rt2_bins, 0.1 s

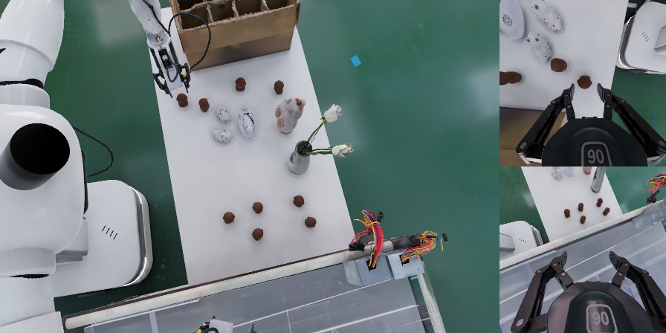R 342 -353 339, 27 44 -85, 94 -32 13, 95. L 240 411 82, 5 -27 -96, -98 -19 1, 54. Camera 404 -215 1333, 4 24 -97, 99 -15 0

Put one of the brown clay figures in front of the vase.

0 128 128 128 128 128 128 10 128 126 122 128 128 128 111
